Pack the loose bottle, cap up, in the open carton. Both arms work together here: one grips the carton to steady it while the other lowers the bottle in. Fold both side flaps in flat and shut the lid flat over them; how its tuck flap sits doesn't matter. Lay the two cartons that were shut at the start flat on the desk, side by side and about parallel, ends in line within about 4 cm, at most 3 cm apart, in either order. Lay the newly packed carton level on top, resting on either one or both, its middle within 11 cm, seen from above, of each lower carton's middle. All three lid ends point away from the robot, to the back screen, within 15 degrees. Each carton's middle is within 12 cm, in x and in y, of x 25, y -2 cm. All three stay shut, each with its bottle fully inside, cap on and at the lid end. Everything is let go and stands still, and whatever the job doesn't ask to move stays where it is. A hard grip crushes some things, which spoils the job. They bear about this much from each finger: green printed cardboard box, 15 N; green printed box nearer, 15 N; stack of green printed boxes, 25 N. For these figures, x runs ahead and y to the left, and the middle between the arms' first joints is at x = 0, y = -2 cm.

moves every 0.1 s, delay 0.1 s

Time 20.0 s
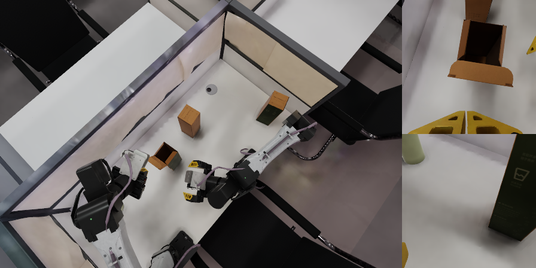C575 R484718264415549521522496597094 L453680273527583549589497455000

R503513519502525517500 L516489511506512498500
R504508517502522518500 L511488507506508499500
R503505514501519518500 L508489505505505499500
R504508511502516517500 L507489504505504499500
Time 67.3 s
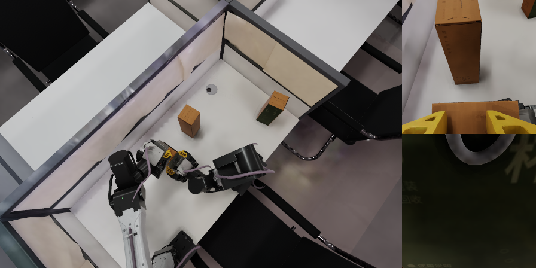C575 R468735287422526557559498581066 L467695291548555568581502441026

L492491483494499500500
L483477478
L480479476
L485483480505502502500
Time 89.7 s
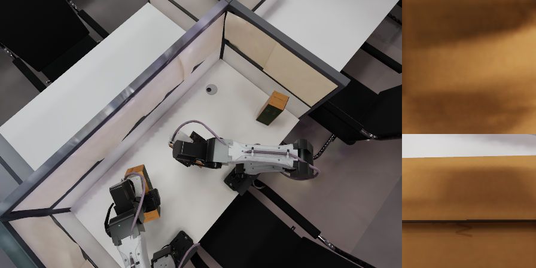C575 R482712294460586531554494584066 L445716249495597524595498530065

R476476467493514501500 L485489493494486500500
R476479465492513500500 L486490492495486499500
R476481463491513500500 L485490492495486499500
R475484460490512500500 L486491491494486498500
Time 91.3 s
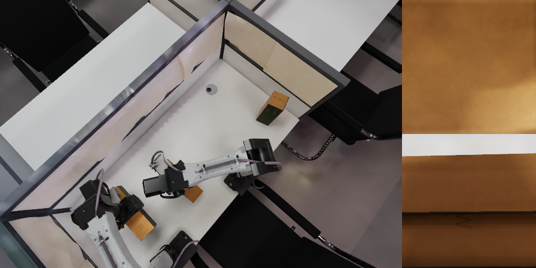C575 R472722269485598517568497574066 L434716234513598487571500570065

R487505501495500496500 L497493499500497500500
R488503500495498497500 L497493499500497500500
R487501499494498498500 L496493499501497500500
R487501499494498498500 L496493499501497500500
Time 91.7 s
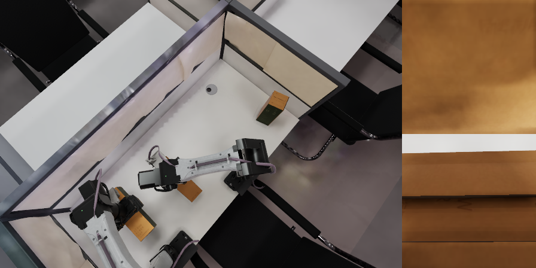C575 R469726272490599513569497572066 L434716233514598486570500572065

R487499499495498499500 L497494500
R489496497497499500500 L498494501
R490494496 L499494501
R491493496 L499494501
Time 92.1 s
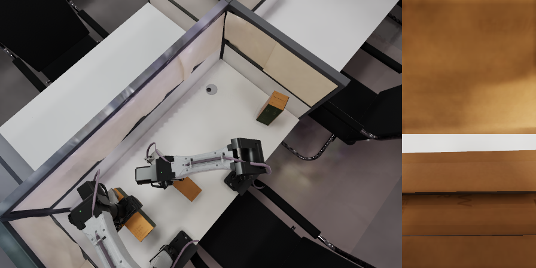C575 R468727273494599510568497573066 L434716233515598485569500572065

R490492497 L498494501
R490492497 L498494501
R490492497499500503500 L499496501
R492492498499500503500 L500498501
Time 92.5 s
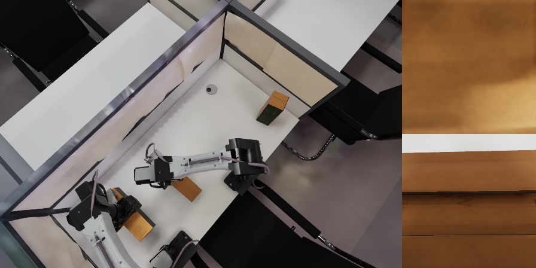C575 R468727272494599509568497573066 L433715233515598486568500573065

R495495498 L501499500
R498498499
hold
hold
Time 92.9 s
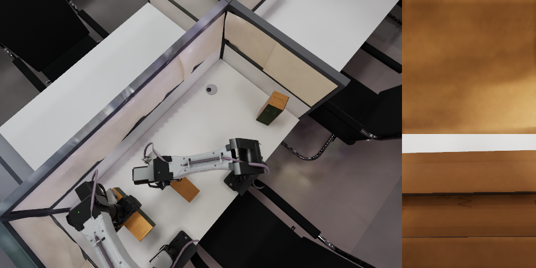C575 R466726272493599509568499573066 L433715233515598487568500573065

R494507505494500494500
R488515510489500488500
R485523513484500484500
R486527513482499483500
R492525506481498483500
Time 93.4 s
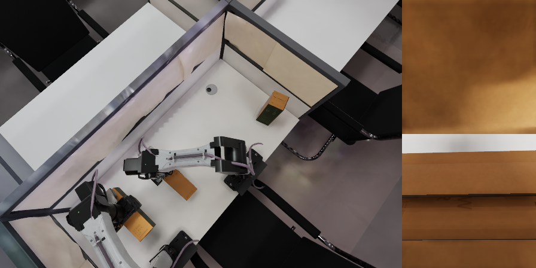C575 R462731276507600499569496572066 L433715233515598487568500573065

R494523500479498484500
R497521496479498484500
R499520495479499484500
R500520495481499487500
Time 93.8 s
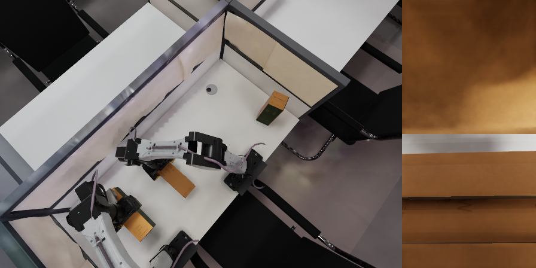C575 R461739278527594481568495573066 L433715233515598487568500573065

R501519495484500489500
R502518495489500494500
R503517496493501497500
R503511497495501499500
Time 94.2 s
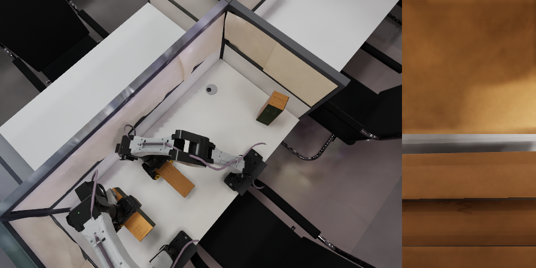C575 R460745277537588471566497575066 L433715233515598487568500573065

R504508498496502498500
R506508499497502497514
R506508499497502497513
R506508500498502497507
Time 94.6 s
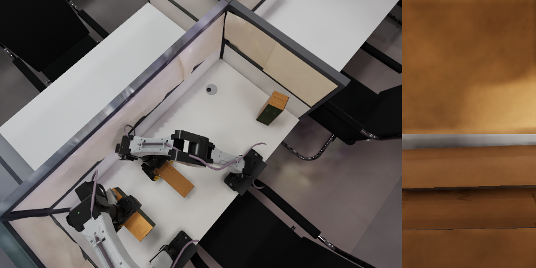C575 R459745276536588469566499575075 L433715233515598487568500573065

R506508501498502497500
R507508501499501497500
R506507500499500497500
R504491500501500500500
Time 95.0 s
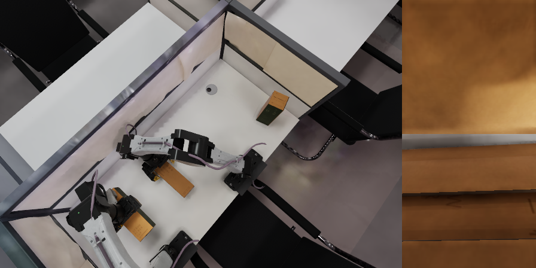C575 R460746276537587467568499574078 L433715233515598487568500573065

R501473500503500503500
R504456503506501506500
R506439505509503511500
R503447506509503512500
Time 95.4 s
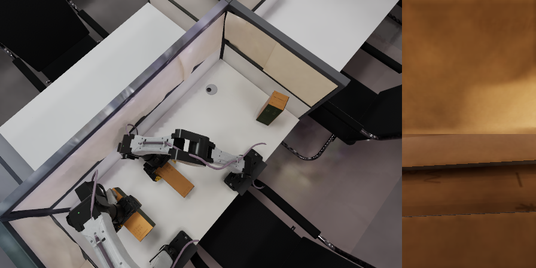C575 R462742276538586467568499573078 L433715233515598487568500573065

R503464505507502508500
R504484504505501502500
R505492503504501499500
R505492503504501499500
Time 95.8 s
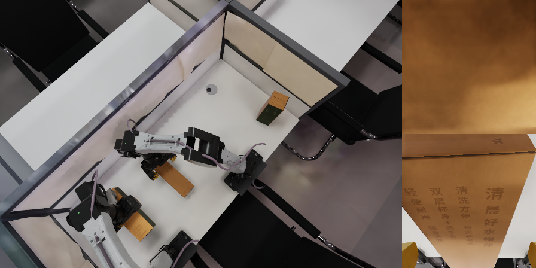C575 R462733277529591470569502572078 L433715233515598487568500573065

R504492502503501500500
R502493502
R501493501
R501493500
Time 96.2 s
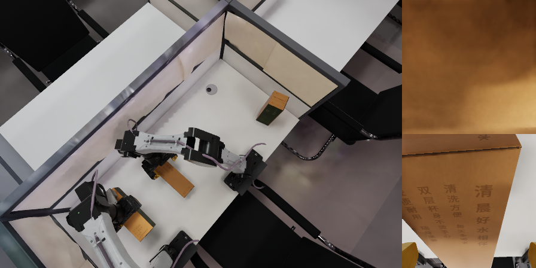C575 R463732278531591471570499571078 L433715233515598487568500573065

R500494500
R500497499
R500500499500500500505
R500500499500500500505
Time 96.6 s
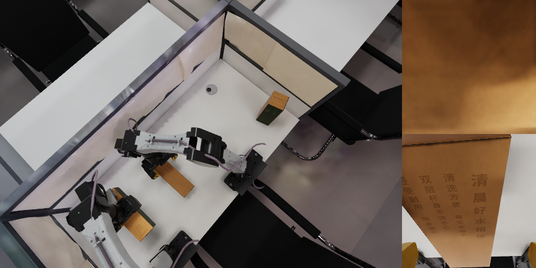C575 R463731278529591472570499571080 L433715233515598487568500573065

R512496505504504503511
R525491511508508507509
R523488513508509508500
R523485517510511509500
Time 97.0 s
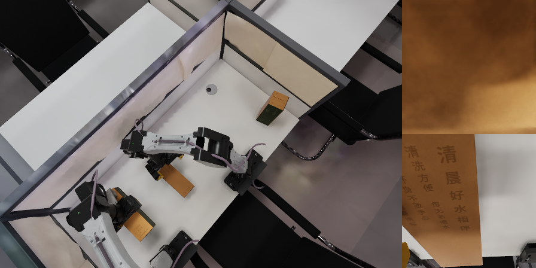C575 R469729278526593475572499569091 L433715233515598487568500573065

R526490521511513509500
R524494519510512506500
R525492520511513507500
R526492521512514508500
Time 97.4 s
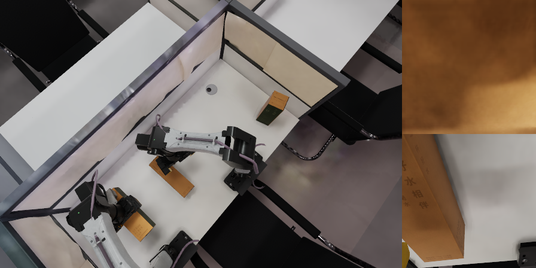C575 R478724283514597482580500561091 L433715233515598487568500573065

R524494519511512506500
R523491520512513506500
R526492522513514506500
R523494520512512504500
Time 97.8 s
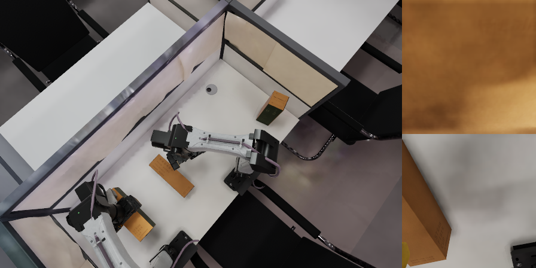C575 R488721287505600492586500550091 L433715233515598487568500573065

R523492522513513505500
R527492523514514504500
R524494521513512504500
R526491521514513503500
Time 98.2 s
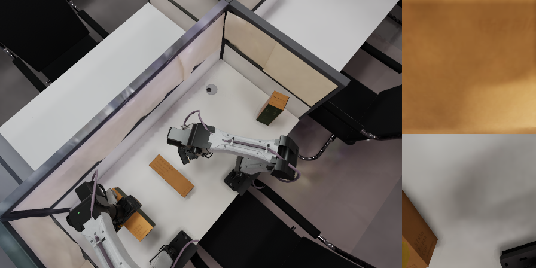C575 R497717292497600505592501539091 L433715233515598487568500573065

R531492522514514502500
R527493520512512501500
R529491522514513501500
R531491523515514500500
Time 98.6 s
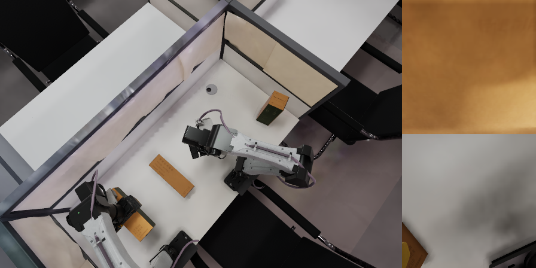C575 R506713297493598518596502528091 L433715233515598487568500573065

R528493520513512499500
R529491522514513499500
R532490523515514498500
R529491520513512498500
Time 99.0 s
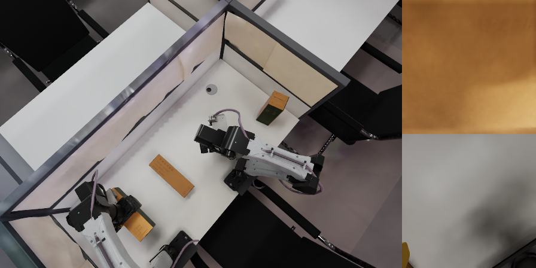C575 R516710302493595532599502516091 L433715233515598487568500573065

R530490521514512498500
R533489523515513497500
R529491520513511496500
R531489520513510494500
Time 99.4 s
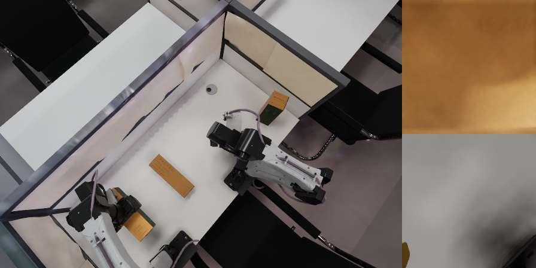C575 R526706307496589546600504501091 L433715233515598487568500573065

R535488521514511493500
R530490518512509493500
R530488520513508493500
R532487522514509493500
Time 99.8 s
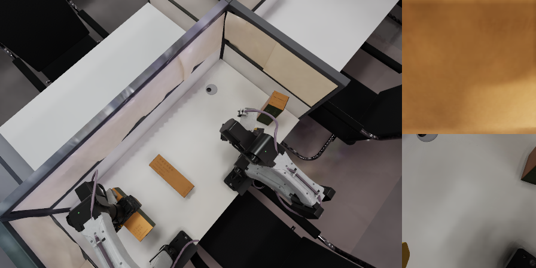C575 R537702312504581558599504487091 L433715233515598487568500573065

R529489518511507492500
R530489516510505490500
R532489518510506489500
R527491515507504490500
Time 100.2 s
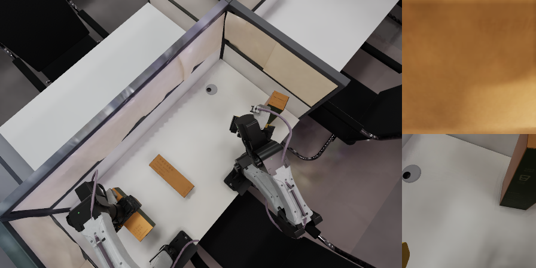C575 R548698317516570570596506471091 L433715233515598487568500573065

R525492515506502490500
R524492517506502491500
R522493515505502492500
R517495514504500493500
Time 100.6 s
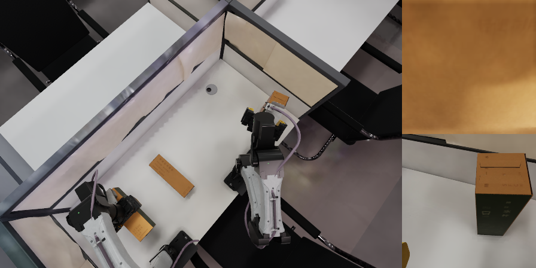C575 R559693322532559575591503459091 L433715233515598487568500573065

R514495514504499494500
R513495513503500495500
R510497512502499496500
R509498511502499497500
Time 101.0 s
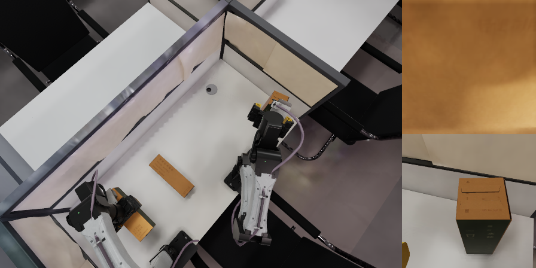C575 R565691324539551577589501454091 L433715233515598487568500573065

R507500509501499498500
R505499509501499498500
R505498509501500498500
R507498509
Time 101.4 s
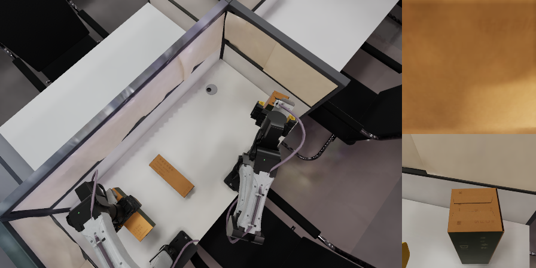C575 R568690326541548577588501453091 L433715233515598487568500573065

R509499508501501498500
R508500509
R504502508
R502502507
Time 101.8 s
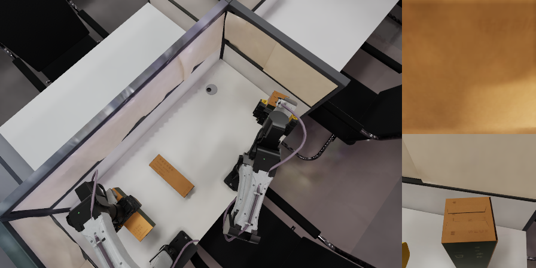C575 R570689326544545578587501450091 L433715233515598487568500573065

R501502507
R501502507
R501502507
R501502507
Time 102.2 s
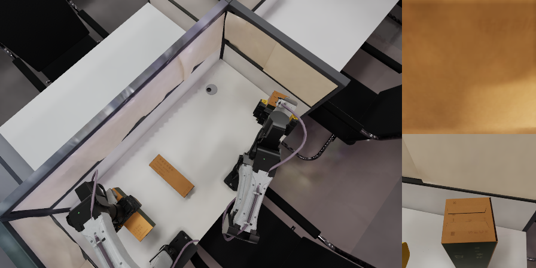C575 R570689327544545578587500451092 L433715233515598487568500573065

R501502505
R501501503
hold
hold
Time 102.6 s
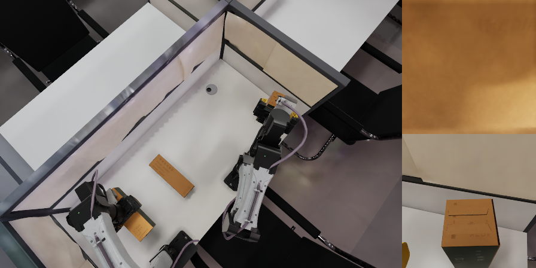C575 R570689328543546578588500452092 L433715233515598487568500573065

hold
hold
R503511506501500500500
R505523512502499499500
R506537514501498499500
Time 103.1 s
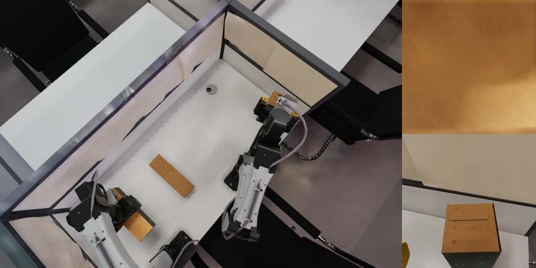C575 R571690330543544579588500452092 L433715233515598487568500573065

R505541514500497499500
R502528509
R502527509501498500500
R504529512502499499500
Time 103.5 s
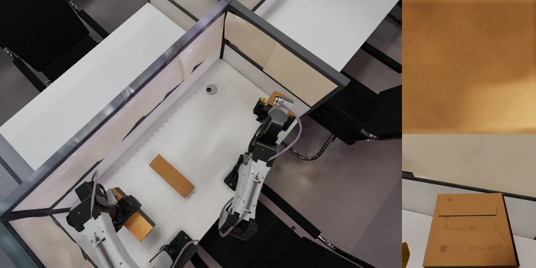C575 R574701335543542580588500453092 L433715233515598487568500573065

R505539513501499500495
R506543512499499500495
R505536510499499500495
R503530507499499500495
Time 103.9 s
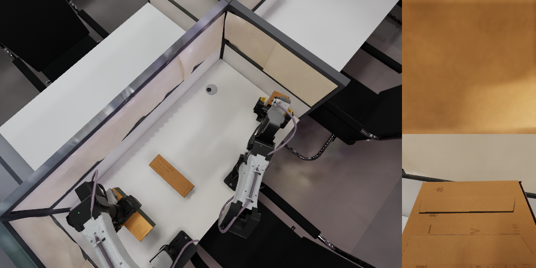C575 R576712340543537582588500453087 L433715233515598487568500573065

R500518503499499500495
R499509500499500501495
R499502500500500500495
R499500500500500500495
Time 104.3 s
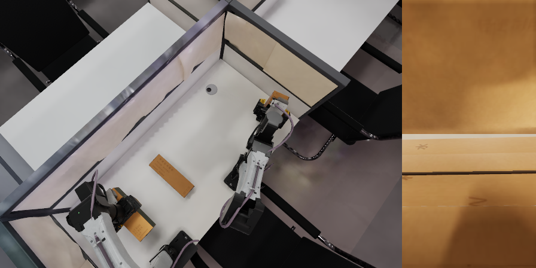C575 R577718341543538582589500454079 L433715233515598487568500573065

R500500500500500500495
R500501499500500500495
R500501499500500500495
R499501500500500500495
